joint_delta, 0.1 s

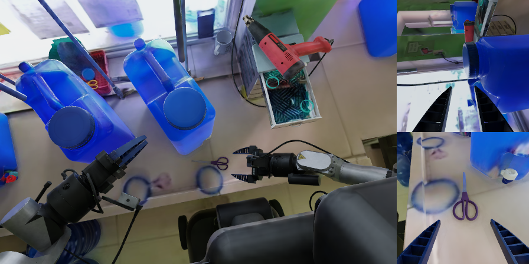R joints -18 -42 67 -83 54 -13 -17, 230 -20 41, 23 77 -59, 96 -29 0, 84. L joints 96 98 53 -117 -148 56 -31, 301 267 448, 55 -81 -17, -9 14 -99, 37. Camera 165 149 1022, 23 -4 -97, -19 -98 0

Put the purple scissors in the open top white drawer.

R480531513527503508509501 L500500500500500500500501
